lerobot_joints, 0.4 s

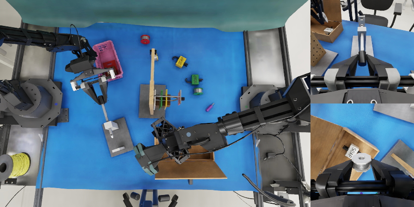R joints 20 13 11 0 54 -17, -141 -54 102, -4 16 -99, 81 58 6, 38. L joints 41 10 45 -63 80 147, 2 180 113, -88 -32 -34, -34 94 0, 18. Camera -132 -15 771, 19 0 -98, 2 -100 1
{"right_j1.pos": 19.6, "right_j2.pos": 13.1, "right_j3.pos": 11.1, "right_j4.pos": 0.2, "right_j5.pos": 54.1, "right_j6.pos": -16.8, "right_grip.pos": 59, "left_j1.pos": 40.6, "left_j2.pos": 10.0, "left_j3.pos": 44.8, "left_j4.pos": -62.6, "left_j5.pos": 80.4, "left_j6.pos": 147.3, "left_grip.pos": 27}

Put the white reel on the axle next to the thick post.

{"right_j1.pos": 17.4, "right_j2.pos": 16.0, "right_j3.pos": 3.9, "right_j4.pos": 0.8, "right_j5.pos": 52.9, "right_j6.pos": -37.7, "right_grip.pos": 42, "left_j1.pos": 40.6, "left_j2.pos": 10.0, "left_j3.pos": 44.8, "left_j4.pos": -62.6, "left_j5.pos": 80.4, "left_j6.pos": 147.3, "left_grip.pos": 22}
